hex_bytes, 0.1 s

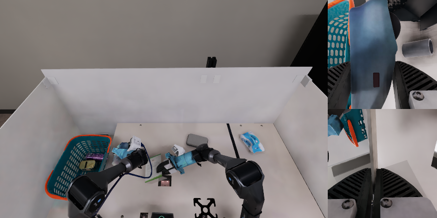R -44 820 374, -88 44 -16, 46 88 -11, 3. L -248 825 467, -54 71 46, 78 62 -6, 44. Camera 1074, -2 71 70, 100 3 0

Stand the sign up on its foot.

8B78107A47E884A6CBFFF800800800800800800FFF
